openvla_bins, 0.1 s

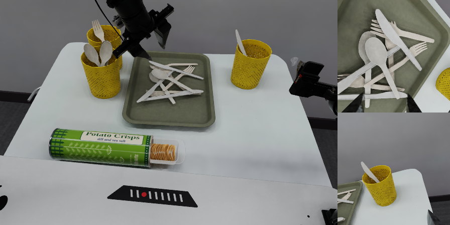R 286 -76 501, -1 -60 80, 97 19 16, 88. L -33 -153 679, 31 42 86, 77 -64 4, 38. Camera 507, 3 -68 -73

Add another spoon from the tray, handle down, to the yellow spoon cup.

128 128 128 128 128 128 255 131 128 131 121 122 123 110
